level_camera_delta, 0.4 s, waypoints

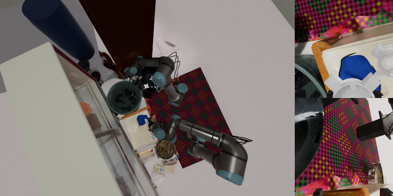R -60 1181 355, 56 53 -64, 11 -81 -57, 76. L 2 1065 -9, -28 92 28, 11 32 -94, 51. Camera 1459, -1 98 22, 100 1 0

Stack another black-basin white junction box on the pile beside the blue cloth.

R529565594548519566500 L511571448473484462461
